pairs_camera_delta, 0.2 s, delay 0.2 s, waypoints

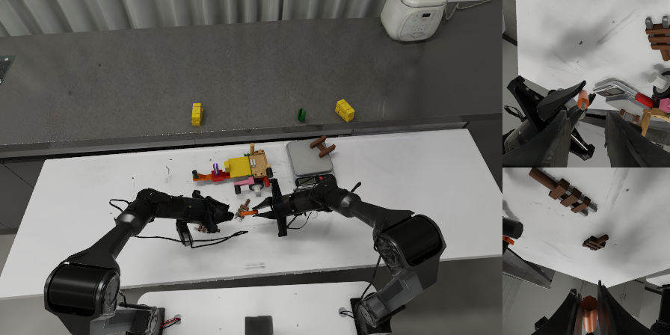R 16 129 889, -82 26 52, 17 96 -21, 11. L -66 123 847, 82 17 55, -41 -51 76, 25. Camera 933, -2 -53 -85

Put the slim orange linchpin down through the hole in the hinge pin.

R: position x=+0 y=+1 z=+1 rotation rx=-0.1 ry=+0.0 rz=+0.0 grip=-11 | L: position x=+0 y=-1 z=-1 rotation rx=-0.4 ry=+0.3 rz=+0.2 grip=+1
